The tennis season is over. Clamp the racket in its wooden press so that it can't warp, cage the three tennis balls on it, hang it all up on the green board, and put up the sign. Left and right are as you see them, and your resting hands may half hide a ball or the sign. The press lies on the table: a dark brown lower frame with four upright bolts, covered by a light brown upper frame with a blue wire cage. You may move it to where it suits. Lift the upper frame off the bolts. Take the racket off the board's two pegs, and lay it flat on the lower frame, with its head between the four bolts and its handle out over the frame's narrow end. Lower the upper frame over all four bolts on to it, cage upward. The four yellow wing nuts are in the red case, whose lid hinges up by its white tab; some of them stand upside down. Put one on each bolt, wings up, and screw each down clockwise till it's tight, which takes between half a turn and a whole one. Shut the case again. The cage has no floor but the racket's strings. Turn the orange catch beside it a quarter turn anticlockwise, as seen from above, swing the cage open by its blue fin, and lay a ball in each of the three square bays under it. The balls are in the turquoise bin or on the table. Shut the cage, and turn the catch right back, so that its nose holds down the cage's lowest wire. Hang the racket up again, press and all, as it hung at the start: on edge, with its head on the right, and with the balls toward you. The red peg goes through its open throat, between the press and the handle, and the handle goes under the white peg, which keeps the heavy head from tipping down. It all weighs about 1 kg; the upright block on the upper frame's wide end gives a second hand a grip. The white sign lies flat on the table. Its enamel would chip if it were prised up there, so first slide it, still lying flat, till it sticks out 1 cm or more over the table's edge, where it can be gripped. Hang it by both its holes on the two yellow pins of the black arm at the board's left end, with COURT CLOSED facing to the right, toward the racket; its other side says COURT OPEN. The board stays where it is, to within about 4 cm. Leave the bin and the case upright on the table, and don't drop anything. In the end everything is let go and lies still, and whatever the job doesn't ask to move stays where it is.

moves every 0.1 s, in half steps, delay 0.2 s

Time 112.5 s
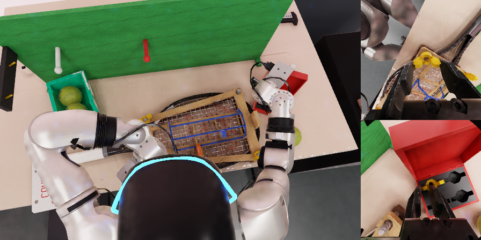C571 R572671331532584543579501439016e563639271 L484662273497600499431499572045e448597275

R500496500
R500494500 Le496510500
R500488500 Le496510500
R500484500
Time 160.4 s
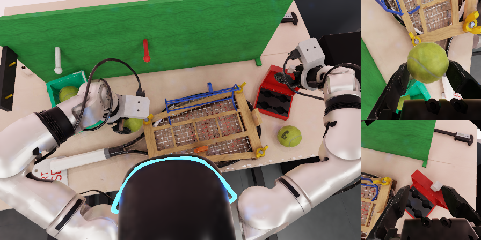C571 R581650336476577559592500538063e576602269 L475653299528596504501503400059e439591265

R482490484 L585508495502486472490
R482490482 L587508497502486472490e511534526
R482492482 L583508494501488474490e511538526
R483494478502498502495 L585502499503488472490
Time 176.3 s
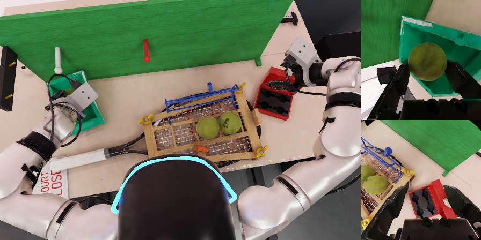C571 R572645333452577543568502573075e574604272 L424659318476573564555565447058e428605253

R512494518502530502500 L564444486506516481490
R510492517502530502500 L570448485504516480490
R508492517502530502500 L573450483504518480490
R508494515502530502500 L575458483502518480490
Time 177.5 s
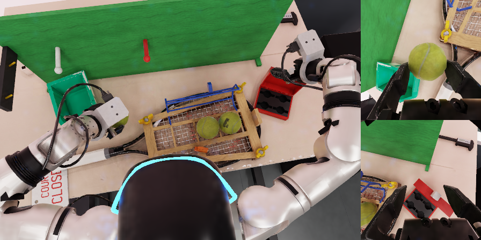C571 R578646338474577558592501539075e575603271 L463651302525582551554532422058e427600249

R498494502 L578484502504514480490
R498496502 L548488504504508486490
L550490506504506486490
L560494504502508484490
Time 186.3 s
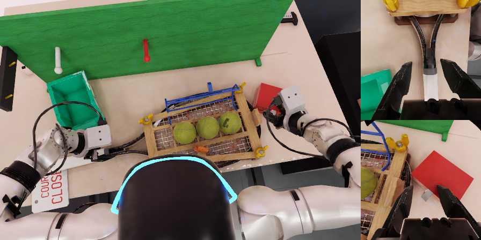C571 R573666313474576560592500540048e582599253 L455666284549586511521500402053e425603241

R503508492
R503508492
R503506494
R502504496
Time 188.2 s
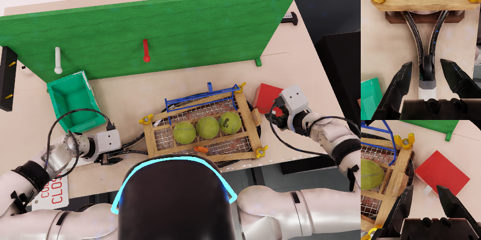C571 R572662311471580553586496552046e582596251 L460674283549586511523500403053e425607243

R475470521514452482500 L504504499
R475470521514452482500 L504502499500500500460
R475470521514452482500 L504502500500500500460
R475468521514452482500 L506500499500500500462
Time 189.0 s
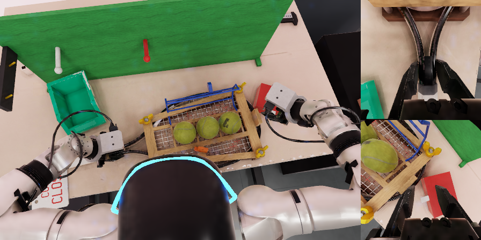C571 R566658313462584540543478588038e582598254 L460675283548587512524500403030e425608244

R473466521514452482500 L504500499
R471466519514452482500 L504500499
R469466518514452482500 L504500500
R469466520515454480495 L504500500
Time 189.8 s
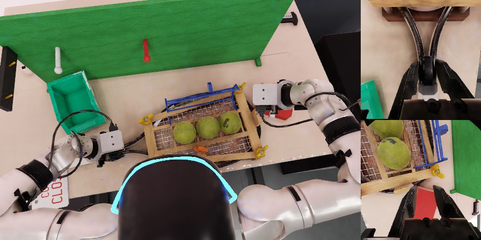C571 R558652316462589526492469595033e581600260 L460675283548587512524500403030e425608244

R469466520514454482500 L504500499
R467468520514452482500 L504500499
R467468520513454479500e486518532 L504500499
R467468518513454479494e484518532 L504500499
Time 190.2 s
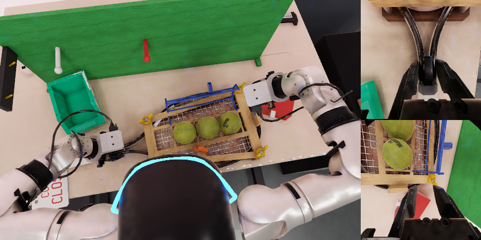C571 R553650318465592520465468588033e579603265 L460675283548587512524500403030e425608244

R467466522516454482494 L504500499
R469466522516454482495 L504500500
R467472520514454482500 L504500499
R467474518514454482500 L504500499
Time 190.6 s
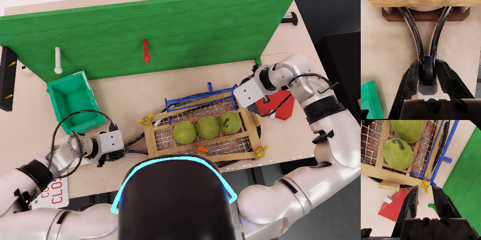C571 R547648320471595515440470574026e576606271 L460675283548587512524500403030e425608244

R470478516514454482500 L504500499
R470482516512454481500 L504500500
R472486515513456479500 L504500499
R472486515513456479500e466482528 L504500499
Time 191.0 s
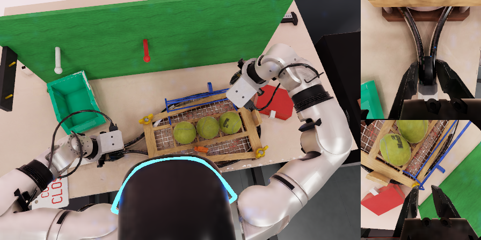C571 R541646323477596512420474554026e570606277 L460675283548587512524500403030e425608244

R474488515512454481500e465478526 L504500500
R472494513510454481500 L504500499
R472500511510454481500 L504500499
R474496511512454481500 L504500499
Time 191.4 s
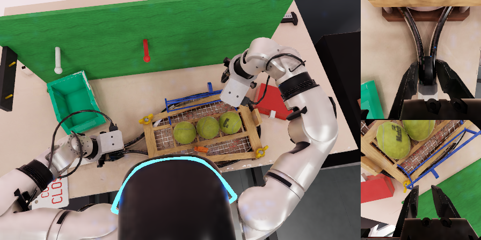C571 R535647325485598511406483528026e563605282 L460675283548587512524500403030e425608244

R474494513512454483500 L504500500
R483490510509468489500 L504500500
R487490510509472489500
R485490510511472489500e477480507 L504500499
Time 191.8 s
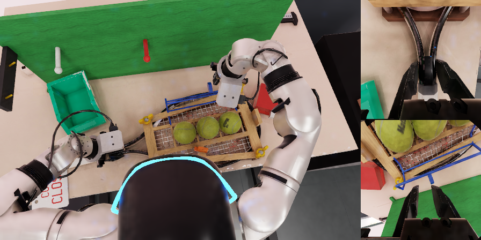C571 R532649326490599511401489508026e558605286 L460675283548587512524500403030e425608244

R479490509511468489500e473480509 L504500499
R485492508510470487500 L504500499
R483496506507470489500 L504500499
R485492510509470489500 L504500500
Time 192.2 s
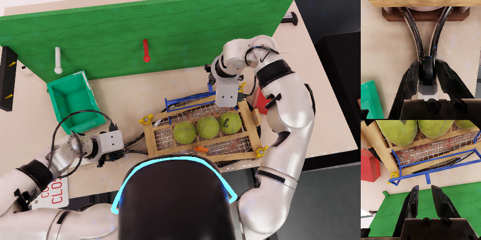C571 R529650327494599513400495493026e554604287 L460675283548587512524500403030e425608244

R489488511509474491500 L504500499
R489484509509484495500 L504500500
R495482507506492499500 L504500499
R493480505506494501500 L504500499
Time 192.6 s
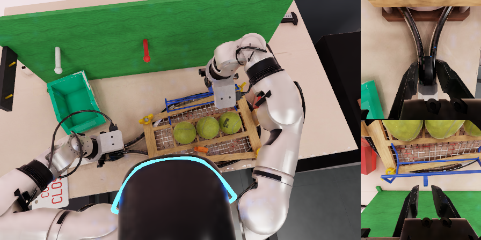C571 R528651327498599514402500481026e551604288 L460675283548587512524500403030e425608244

R493480505506494501500 L504500500
R491480505506494501500 L504500499
R496486503504496500500 L504500499
R498492502 L504500500
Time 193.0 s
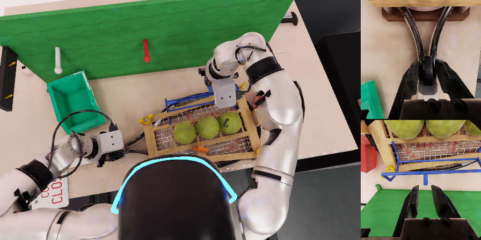C571 R527650328497599516402500480025e550604288 L460675283548587512524500403030e425608244

R500496502 L504500500
hold
L504500499
L504500499
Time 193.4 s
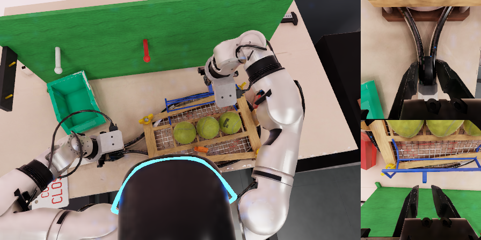C571 R527649328497599516402501478026e550603288 L460675283548587512524500403030e425608244

L504500499
L504500500
R498516504 L504500499
R497532506 L504500499
R499544508500500500495 L504500500
R503546510502502500495 L504500500
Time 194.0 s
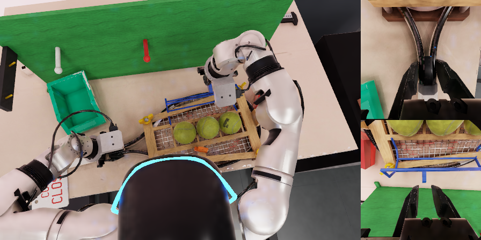C571 R526651328496599516403500477025e550604289 L460675283548587512524500403030e425608244

R501532508502502500495 L504500499
R503520506502502498495 L504500499
R500508502500500498495 L504500500
R502506500500500500495 L504500499
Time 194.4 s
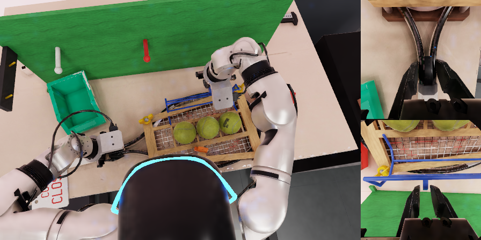C571 R526657330496598517402500478017e549607289 L460675283548587512524500403030e425608244

R502504498500500500495 L504500499
R502504498500500500495 L504500499
R502504500500502500495 L504500499
R502502500500502500495 L504500500
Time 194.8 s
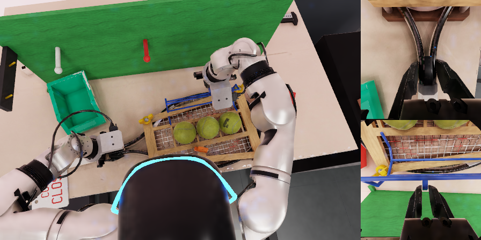C571 R526657330496598518402500478011e549607289 L460675283548587512524500403030e425608244

R502502500500500500495 L504500499
R502502500500500498495 L504500499
R502502500500500500495 L504500499
R503480488500500500508 L504500499
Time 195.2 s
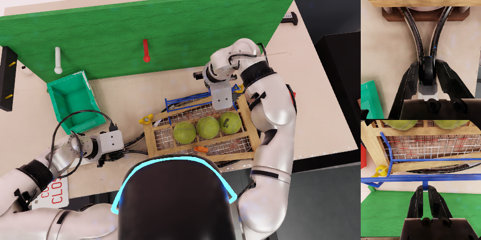C571 R526657330496598518402500478010e550607289 L460675283548587512524500403030e425608244

R507460477 L504500499
R507448461
R506448454
R506454448
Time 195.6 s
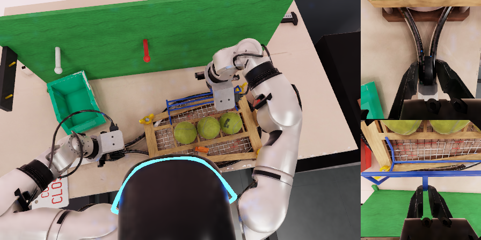C571 R528652327496598518402500478010e554606287 L460675283548587512524501403030e425608244

R503460444
R506468438e545464465
R504476434e543464463
R508488433
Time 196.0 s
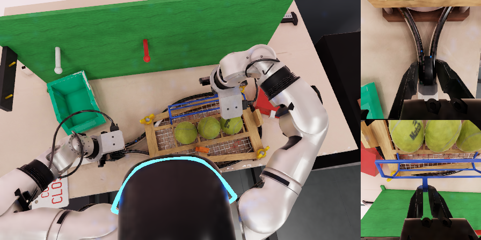C571 R530645316497598518402501478010e564601281 L461675283549587513524501403030e425608244

R508496433
R507506430
R507514430
R506524432
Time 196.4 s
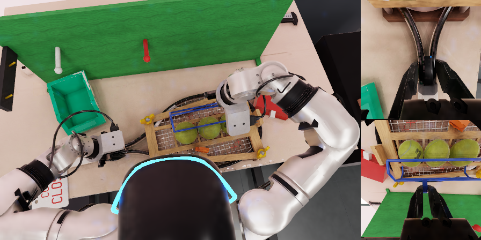C571 R532643307497598519402501479010e570597275 L461675283549587513524501403030e425608244

R508532436
R507540442
R506544448
R505552456500498498500
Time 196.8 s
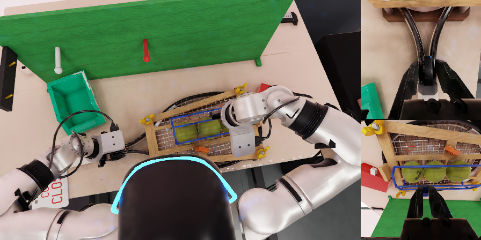C571 R535649294497598518402500479010e576598268 L461675283549587513524501403030e425608244

R503556460
R501540476
R497518490
R497510494498498502516
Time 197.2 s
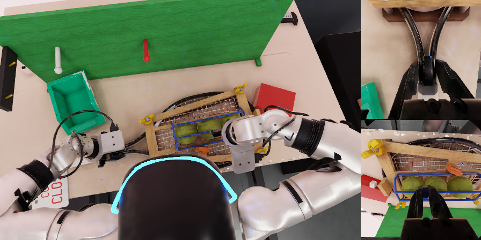C571 R536655289498598519402502479010e578599266 L460675283548587512524501403030e425608244

R497510494496500501516
R501506494496500500510
R501506494
R500504496
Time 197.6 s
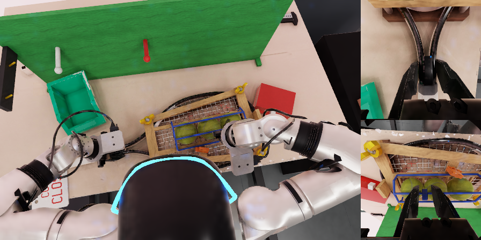C571 R536656289497598519402501479025e578599265 L460675283548587512524501403030e425608244

R500502496
hold
R498488482490502499500
R495476463482506498500
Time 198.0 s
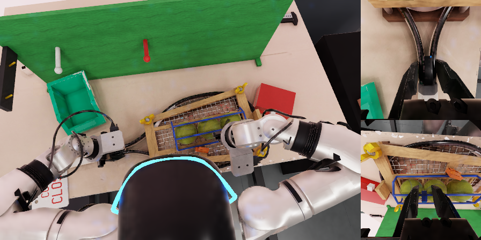C571 R536657288497598518402501478025e578599266 L460675283548587512524501403030e425608244

R477478461478516499507
R462486469480524501507
R452494482484530502511
R455498490488532500508
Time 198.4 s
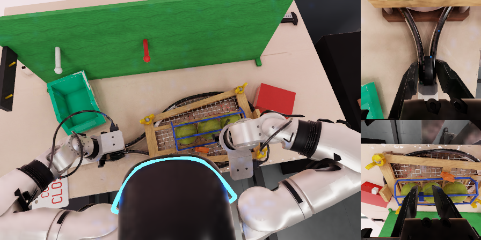C571 R533654283499600508401501485031e576599268 L460675283548587512524501403030e425608244

R460500495492528501505
R478498499496520500500
R484498500496516500500
R484500500496514500500
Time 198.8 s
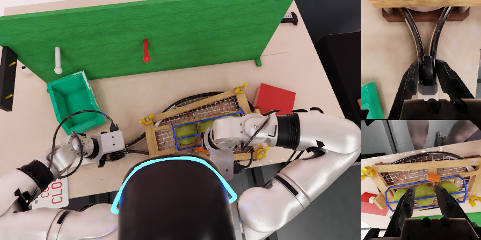C571 R526654282500600502400500500039e571600275 L460675283548587512524501403030e425608244

R482500498496514501500e480486516
R484500500496512500500e480482514
R484500498494512499500
R485504494492512499500
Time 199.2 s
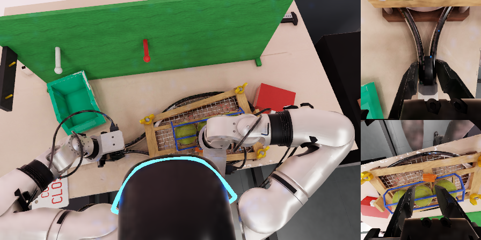C571 R523654282500600501400500506039e568600278 L460675283548587512524501403030e425608244

R484500498496512501500
R490498501498508502500
R494498501
R498496502
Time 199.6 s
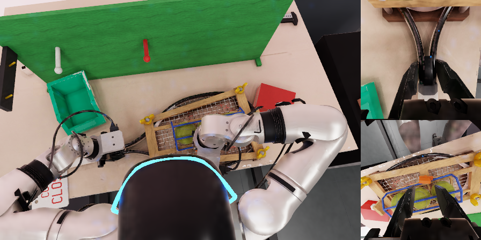C571 R521655281501600497401501512039e566599280 L460675283548587512524501403030e425608244

R498496502
R498496502
R498496502
hold
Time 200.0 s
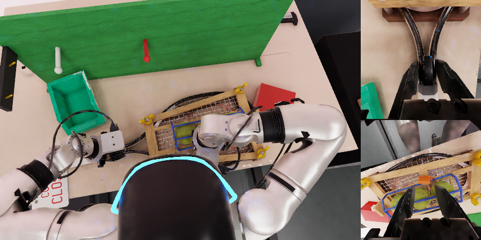C571 R520655281501600497401501512039e565599280 L460675283548587512524501403030e425608244

hold
hold
R500514502502502500500
R502530502504504500500
R504542500504506499500
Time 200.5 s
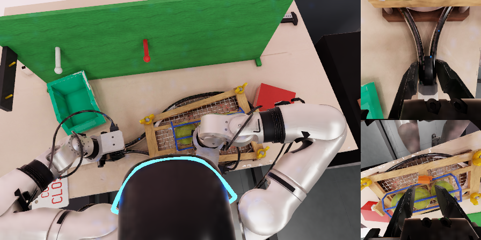C571 R520655281500600497401500514039e565600281 L460675283548587512524501403030e425608244

R504544500506506497500
R502532500504504499500
R504520500
R504510500
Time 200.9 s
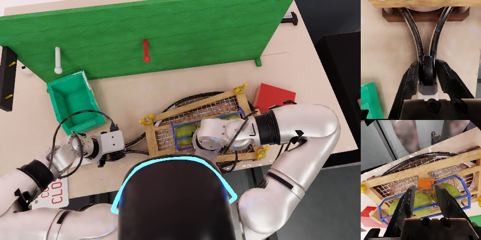C571 R520661281500600499402501518039e565603281 L460675283548587512524501403030e425608244

R502506500
R502504500502498498480
R502502500502498498480
R502502498500498498489
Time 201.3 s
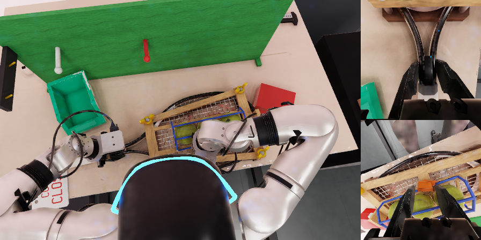C571 R521662281500600499402500518031e565603282 L460675283548587512524501403030e425608244

R500502498500498500492
R500502498500498500492
R500502500500498500492
R500502500500524500490
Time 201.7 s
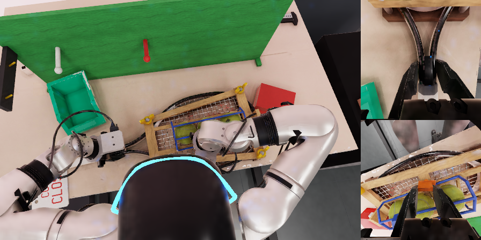C571 R521662281501600500402501518028e564604282 L460675283548587512524501403030e425608244

R498502498500548500490
R499502496498564502490
R499502496498564502490
R499502496498560502490
